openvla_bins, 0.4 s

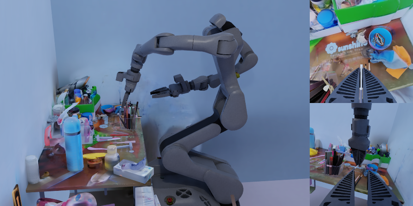R -9 -54 2178, -96 23 -15, -25 -49 83, 36. L -197 17 2144, -31 88 35, 13 -33 93, 5. Camera 838, 0 -94 -34

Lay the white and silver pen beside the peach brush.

128 128 128 128 128 128 76 130 159 141 122 126 124 0
